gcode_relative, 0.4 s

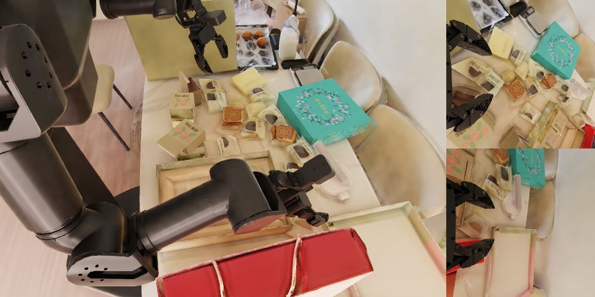R 539 -231 155, 70 11 -71, 14 -99 -2, 76. L 358 362 180, 39 -23 -89, -68 -72 -11, 91. Camera 243 -513 838, 9 59 -80, 99 -15 0

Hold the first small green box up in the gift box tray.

T1 G91 G1 X-18.0 Y-2.7 Z-15.6 A-1.8 B11.0 C-0.3 S56.7
T2 G91 G1 X-47.3 Y12.5 Z-8.2 A6.7 B8.8 C-9.7 S82.1
